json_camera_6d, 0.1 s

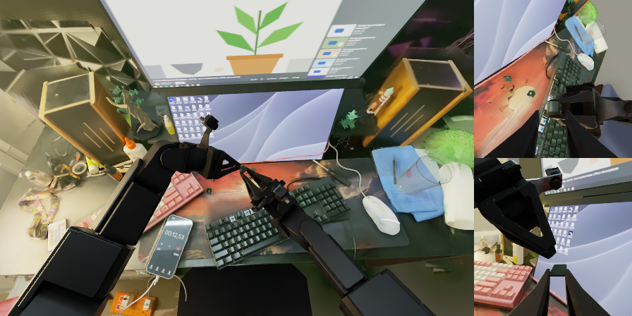R 24 41 561, -69 -72 13, 72 -63 30, 16. L -10 17 543, 83 14 55, 51 21 -83, 29. Base. Camera 655, -1 -51 -86
{"right": {"position": [0.024, 0.041, 0.561], "rotation": [0.128, -0.298, -0.946, 0.717, -0.631, 0.295], "gripper": 0.016}, "left": {"position": [-0.010, 0.017, 0.543], "rotation": [0.233, -0.967, -0.106, 0.513, 0.215, -0.831], "gripper": 0.029}, "base": [0.000, 0.000, 0.000]}

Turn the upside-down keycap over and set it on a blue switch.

{"right": {"position": [0.024, 0.040, 0.561], "rotation": [0.128, -0.298, -0.946, 0.717, -0.631, 0.295], "gripper": 0.014}, "left": {"position": [-0.004, 0.018, 0.546], "rotation": [0.232, -0.967, -0.102, 0.518, 0.211, -0.829], "gripper": 0.030}, "base": [0.000, 0.000, 0.000]}
